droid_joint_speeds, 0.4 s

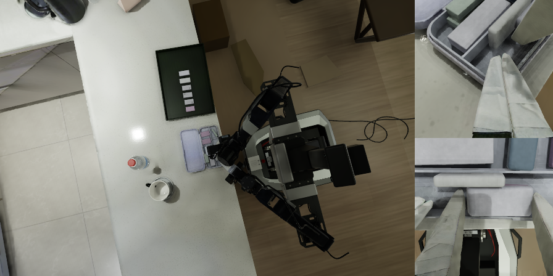R joints 39 122 -55 4 -16 36, 323 -129 22, 37 -1 -93, -1 -100 0, 51. L joints -51 147 -41 -83 0 3, 315 -57 21, 57 -72 -40, -79 -62 0, 0. Camera 389 -92 1234, -2 -9 -100, -97 23 0

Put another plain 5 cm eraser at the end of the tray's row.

[-0.01, -0.09, -0.15, 0.26, -0.01, 0.01, 0.55, 0.00, 0.01, 0.00, -0.01, -0.01, 0.01, 1.00]
